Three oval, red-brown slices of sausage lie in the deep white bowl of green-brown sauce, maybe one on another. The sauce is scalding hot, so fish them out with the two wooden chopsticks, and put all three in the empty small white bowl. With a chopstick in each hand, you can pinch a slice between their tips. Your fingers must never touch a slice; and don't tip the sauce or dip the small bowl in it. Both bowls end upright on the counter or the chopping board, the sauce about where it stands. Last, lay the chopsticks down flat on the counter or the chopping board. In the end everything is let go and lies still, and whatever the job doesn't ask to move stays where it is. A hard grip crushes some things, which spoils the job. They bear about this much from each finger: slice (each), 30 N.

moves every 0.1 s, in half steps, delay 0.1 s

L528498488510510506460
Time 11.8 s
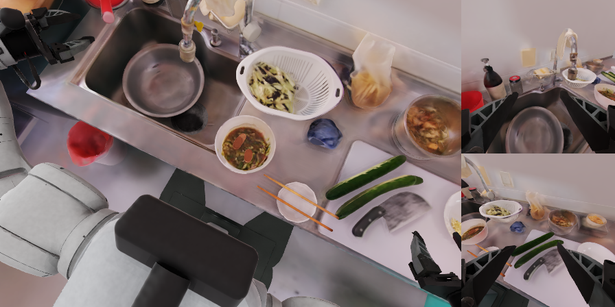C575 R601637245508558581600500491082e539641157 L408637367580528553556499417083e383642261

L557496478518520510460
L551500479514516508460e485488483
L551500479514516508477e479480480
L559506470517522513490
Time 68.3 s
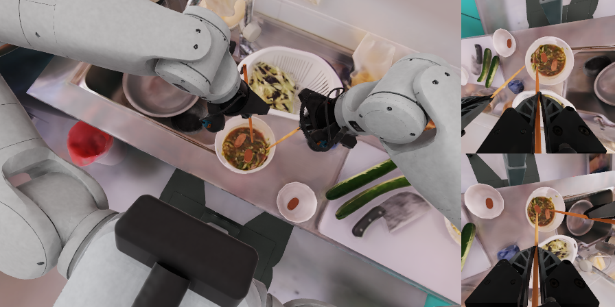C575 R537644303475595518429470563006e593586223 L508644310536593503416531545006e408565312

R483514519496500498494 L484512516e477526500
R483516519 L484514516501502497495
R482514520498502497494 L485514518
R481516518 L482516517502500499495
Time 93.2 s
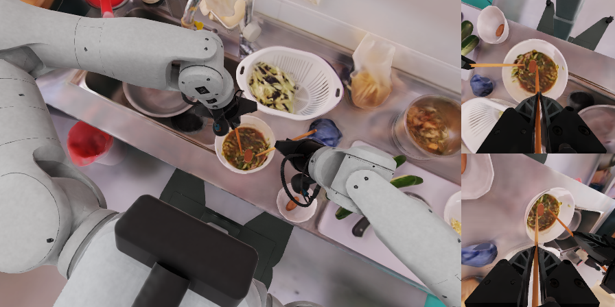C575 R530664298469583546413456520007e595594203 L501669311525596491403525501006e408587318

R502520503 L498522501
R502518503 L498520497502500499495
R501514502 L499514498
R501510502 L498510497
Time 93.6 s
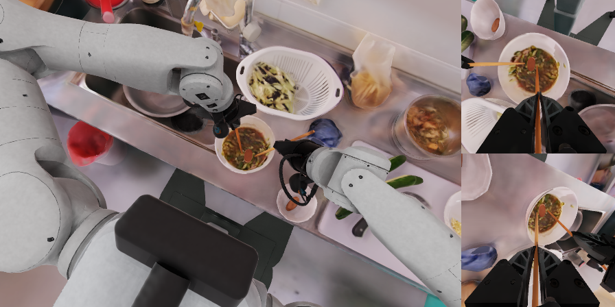C575 R530667298468583546413455521007e595595204 L501672312525596493403525501006e408589319

R501506502 L499504498
hold
R497500502 L504500500
R493500504 L508500498
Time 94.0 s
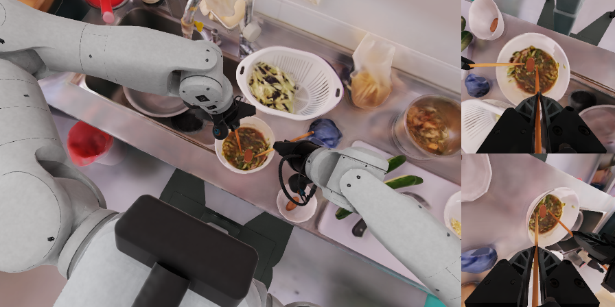C575 R530668298468583546413455521007e595595205 L501673311525597493403525501006e409589319

R492500502 L508500498
R494500501 L508500498
R496500500 L506500499
R496498500 L506498499
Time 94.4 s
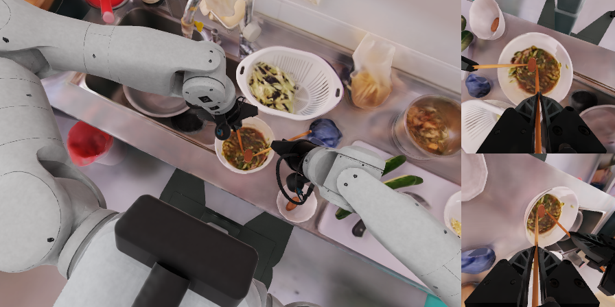C575 R529668299469583546413455522007e595595206 L503673311525597493403525501006e410589319

R494498501 L506498499
R492498502 L506498499
R494498501 L504498500
R494498501 L503498498
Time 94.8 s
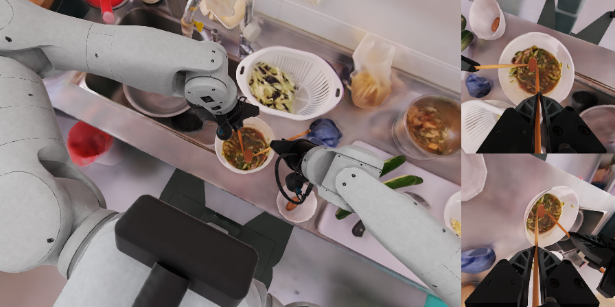C575 R529668299469583546413456522006e595595206 L503673311525597493403525501006e411589320

R496492500 L503494498
R496488500 L503488498
R496480500 L504480500
R496474500 L503472501
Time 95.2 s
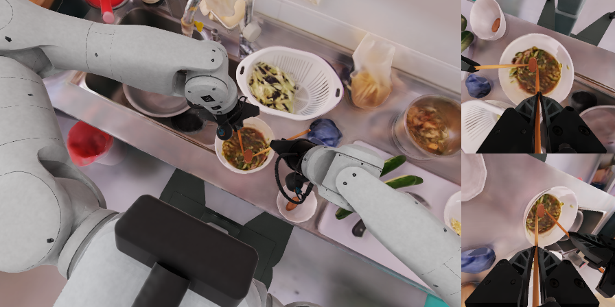C575 R528667299469583546413456522006e595595207 L503673311524597492403524501006e411588320

R497460502 L504458502
R497448502 L504448502
R498430504 L505430504e491490496
R497418502 L505418504e490488494
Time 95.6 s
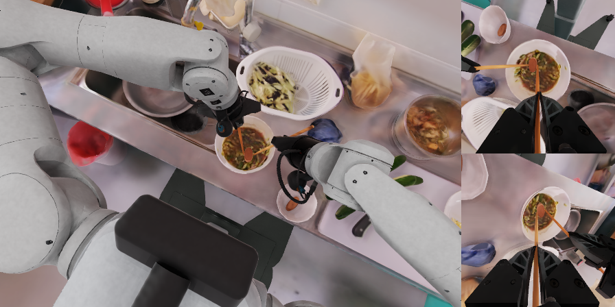C575 R528660299469584545413456522006e595593206 L503665311524597492403524501006e410586319

R500444504 L506446503
R499476505e500506500 L506478503
R496496500e501512502 L503494501
R496498500 L503496501
